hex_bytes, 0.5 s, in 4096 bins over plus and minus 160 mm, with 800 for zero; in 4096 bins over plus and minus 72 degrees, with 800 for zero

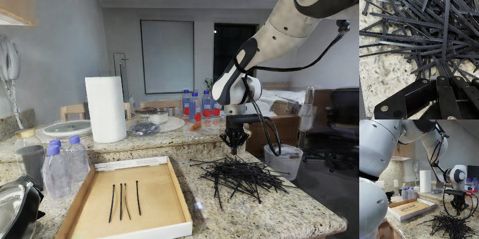R 235 343 766, 1 100 -6, -98 0 -19, 4. Camera 408, -1 24 97, 100 2 0

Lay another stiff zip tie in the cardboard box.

9D1A6B7237FB8007FCFF6
